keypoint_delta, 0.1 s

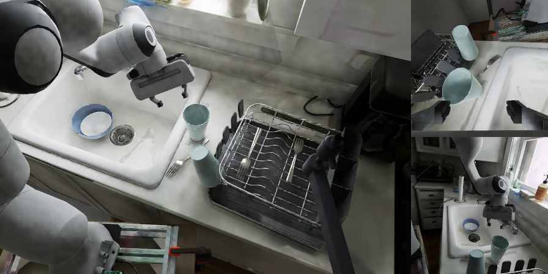R -107 684 553, 38 82 -42, -92 37 -12, 78. Camera 848, 0 86 51, 100 0 0

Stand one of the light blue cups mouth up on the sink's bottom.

R538481466463541518457520576
